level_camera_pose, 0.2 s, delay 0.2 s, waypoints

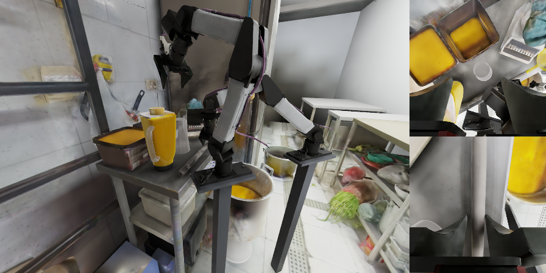R 13 321 707, 3 82 57, 90 22 -37, 33. L -140 19 674, -43 69 58, 80 0 60, 86. Camera 929, 0 36 93, 100 0 0
R503580427503582557590522463033 L465505419457569558580500560086

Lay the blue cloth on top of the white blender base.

R503575426504584555591520463057 L465505419456569557579500561087
